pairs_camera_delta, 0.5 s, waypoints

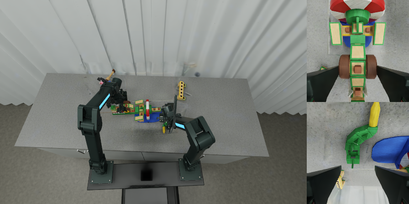R 113 106 1102, 4 -2 100, -100 -2 4, 67. L -185 23 1068, 27 44 86, 4 88 -47, 71. Camera 1137, -1 -46 -89

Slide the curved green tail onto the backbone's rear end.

R: position x=+19 y=+11 z=+61 rotation rx=+1.5 ry=-0.8 rz=+0.1 grip=+1 | L: position x=+0 y=+0 z=+0 rotation rx=+0.3 ry=-0.4 rz=+0.2 grip=-15
